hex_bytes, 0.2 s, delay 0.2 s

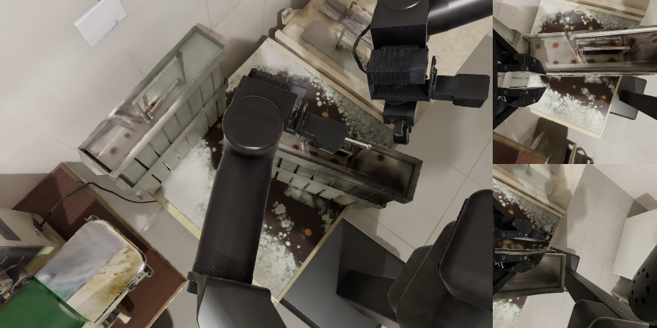R 359 683 258, 42 90 -14, -31 0 -95, 21. L 45 690 229, -1 100 0, -39 0 -92, 25. Camera 1065, 0 96 27, 100 0 0

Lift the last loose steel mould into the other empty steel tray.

8068037FE7FC800800C947FB802800800800800BEE
